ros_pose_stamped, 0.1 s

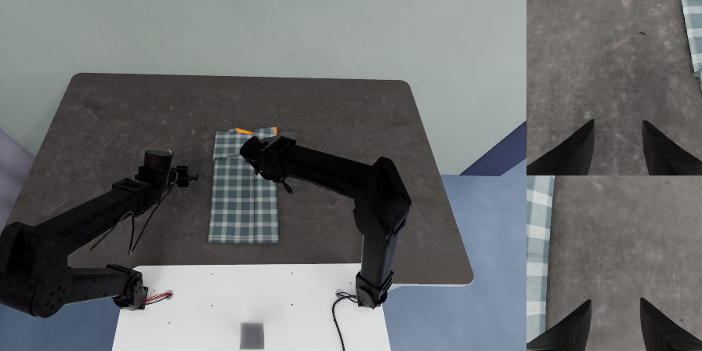R 349 -117 92, 52 -37 -77, -6 -91 40, 36. L 339 231 76, 68 -2 -73, -4 -100 0, 35. Camera -98 -17 832, 49 -2 -87, -1 -100 1
right_pose: {position: {x: 0.3493, y: -0.1175, z: 0.0923}, orientation: {x: 0.940, y: 0.028, z: 0.268, w: 0.207}}
right_gripper: {position: 0.0356}
left_pose: {position: {x: 0.3394, y: 0.2313, z: 0.0756}, orientation: {x: 0.930, y: -0.016, z: 0.368, w: 0.006}}
left_gripper: {position: 0.0348}

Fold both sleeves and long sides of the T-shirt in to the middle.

right_pose: {position: {x: 0.3507, y: -0.1473, z: 0.0925}, orientation: {x: 0.952, y: 0.009, z: 0.270, w: 0.148}}
right_gripper: {position: 0.0361}
left_pose: {position: {x: 0.3465, y: 0.2086, z: 0.0732}, orientation: {x: 0.927, y: -0.010, z: 0.374, w: 0.004}}
left_gripper: {position: 0.0359}
